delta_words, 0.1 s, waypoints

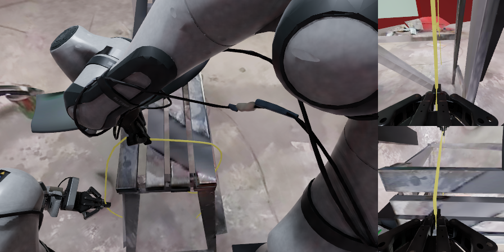R -101 626 449, 35 94 1, -7 1 100, 6. L -300 1077 445, 90 43 7, 6 4 -100, 6. Camera 1605, 2 78 63, 100 -3 0

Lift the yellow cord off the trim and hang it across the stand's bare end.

R up 2 away 1 tipaway 1 close 5 L right 4 near 5 tipnear 2 tipleft 1 close 5
